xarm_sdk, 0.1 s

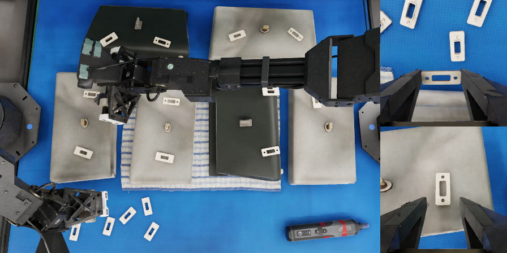R 66 219 83, 7 73 -68, 100 -10 0, 30. L -183 242 68, -5 -7 -100, -13 99 -6, 36. Camera -159 12 778, 21 1 -98, 1 -100 -1
right.set_servo_cartesian([66.4, 218.9, 83.1, 179.9, -47.1, 84.5])
right.set_gripper_position(429)
left.set_servo_cartesian([-183.0, 241.6, 67.5, -176.5, -3.4, -172.5])
left.set_gripper_position(519)

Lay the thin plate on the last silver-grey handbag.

right.set_servo_cartesian([63.8, 181.7, 124.1, 179.7, -54.6, 84.7])
right.set_gripper_position(443)
left.set_servo_cartesian([-144.7, 209.2, 109.9, -162.8, -12.0, -173.8])
left.set_gripper_position(367)
